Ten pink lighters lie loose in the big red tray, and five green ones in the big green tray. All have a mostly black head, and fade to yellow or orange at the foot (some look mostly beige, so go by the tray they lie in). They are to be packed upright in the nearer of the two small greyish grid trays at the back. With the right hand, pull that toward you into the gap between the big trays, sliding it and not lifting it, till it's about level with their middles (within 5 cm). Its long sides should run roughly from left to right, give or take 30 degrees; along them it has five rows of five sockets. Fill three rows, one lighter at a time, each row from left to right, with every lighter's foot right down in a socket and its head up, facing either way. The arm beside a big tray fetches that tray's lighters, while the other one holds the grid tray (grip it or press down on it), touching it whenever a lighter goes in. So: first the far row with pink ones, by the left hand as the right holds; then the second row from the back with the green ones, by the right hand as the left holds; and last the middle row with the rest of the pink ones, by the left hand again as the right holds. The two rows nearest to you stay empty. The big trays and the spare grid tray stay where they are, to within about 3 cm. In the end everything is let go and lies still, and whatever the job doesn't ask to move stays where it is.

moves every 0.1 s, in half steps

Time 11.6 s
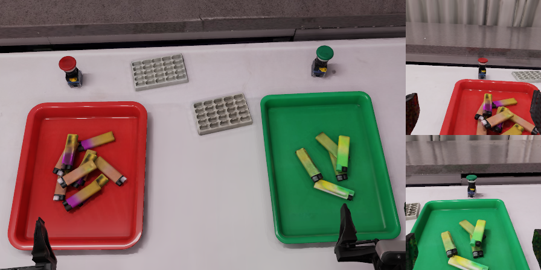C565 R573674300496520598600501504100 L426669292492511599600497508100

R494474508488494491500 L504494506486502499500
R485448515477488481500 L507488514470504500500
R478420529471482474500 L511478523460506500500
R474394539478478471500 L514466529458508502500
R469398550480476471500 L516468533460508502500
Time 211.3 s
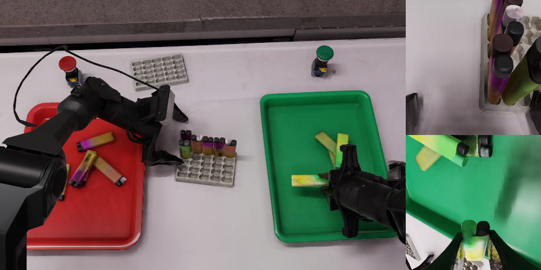C565 R559698319471579554508558419022 L493713347571569491492496400100

R467450524542474472490 L496506498
R461450524540474472490 L496506498
R459448524540472472490 L496506498
R455446526538472472490 L496506498
R452446527540472472490 L496506498
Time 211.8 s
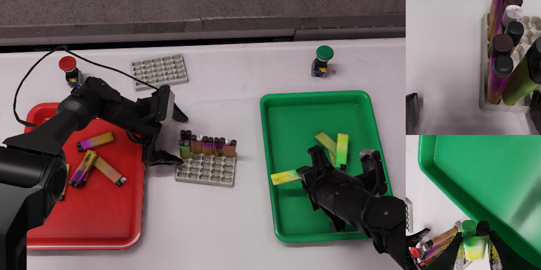C565 R548692320470572562535569437022 L493713347571569491492496400100

R448444529540474472490 L496506498
R444438535544474470490 L496506498
R438436539546474468490 L496506498
R436438543544474468490 L496506498
R434440542542478466490 L496506498
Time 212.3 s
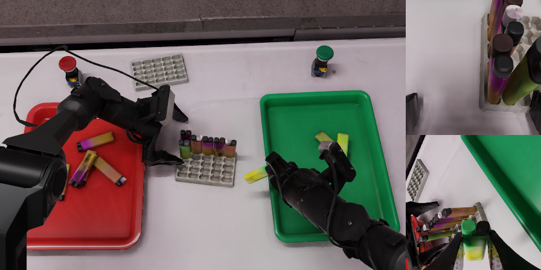C565 R533687322467565568560570462022 L493713347571569491492496400100

R432442542542480464490 L496506498
R432444542542484460490 L496506498
R432446542542488460490 L496506498
R434448540542490458490 L496506498
R438448541540494456490 L496506498
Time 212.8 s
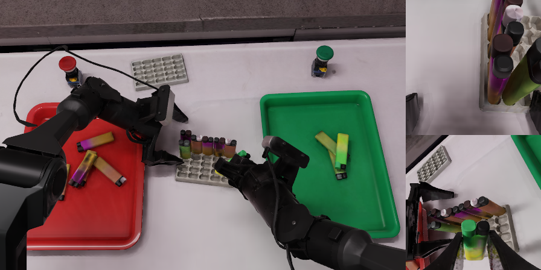C565 R518685325473561575581556484022 L493713347571569491492496400100

R444450541539498454490 L496506498
R450452539536502456490 L496506498
R470452534532504470490 L496506498
R478452533530506470490 L496506498
R480450533528508471490 L496506498
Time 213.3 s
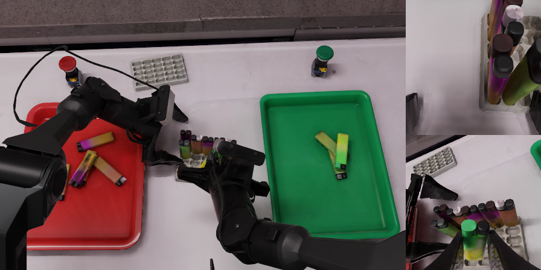C565 R508687328488558580594533490022 L493713347571569491492496400100

R482448535528508471490 L496506498
R484448531525508477490 L496506498
R490448532523506481490 L496506498
R492448532523506485490 L496506498
R492446532523506487490 L496506498
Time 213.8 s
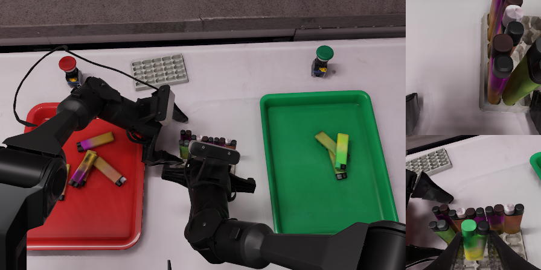C565 R505690330499556583598518489022 L493713347571569491492496400100

R492446530523508487490 L496506498
R495446528521508489490 L496506498
R503444524518508495490 L496506498
R509444519516508501490 L496506498
R511442517516508503490 L496506498
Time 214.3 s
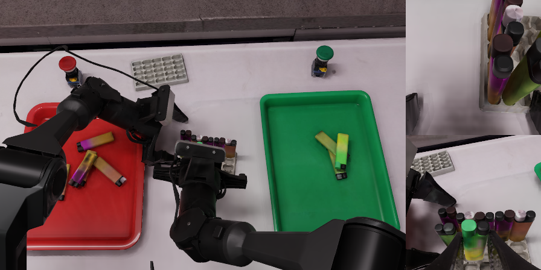C565 R502690332503554584599511490022 L493713347571569491492496400100

R513442517516508505490 L496506498
R513442517516508505490 L496506498
R511440517516508505490 L496506498
R509446515514508505490 L496506498
R505456510512504505490 L496506498
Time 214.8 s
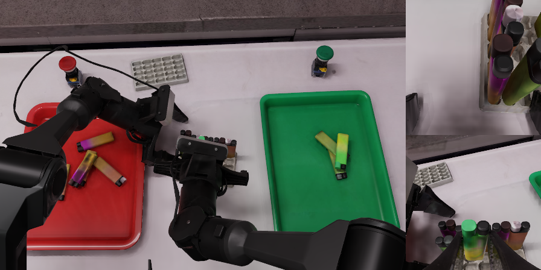C565 R503686334505550587598512487022 L493713347571569491492496400100

R504474506506502502490 L496506498
R500490502 L496506498
R498496502 L496506498
L496506498
L496506498
R494518502 L496506498
R490538503 L496506498
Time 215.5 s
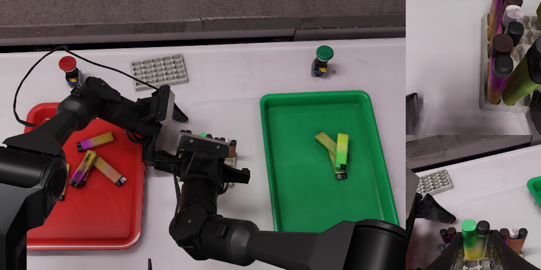C565 R504684334506549587598513486022 L493713347571569491492496400100

R492552504 L496506498
R492556506 L496506498
R492548506502494498490 L496506498
R492542506502494496490 L496506498
R494538504502494496490 L496506498
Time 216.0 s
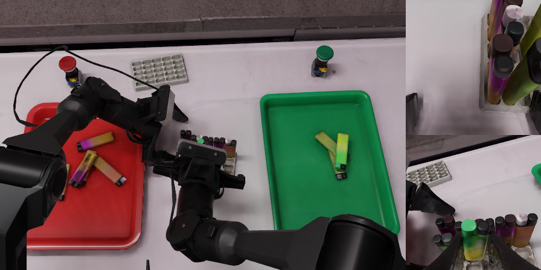C565 R502691334506549587598516485022 L493713347571569491492496400100

R496534504500494494490 L496506498
R498526504500494494490 L496506498
R496524506500496494490 L496506498
R493522510 L496506498
R491522512 L496506498
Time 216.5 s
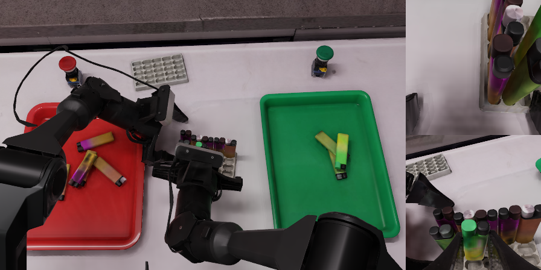C565 R501696335506549587598514486022 L493713347571569491492496400100

R491514512 L496506498
R493508510 L496506498
R496506508 L496506498
R498504508 L496506498
R498504508 L496506498
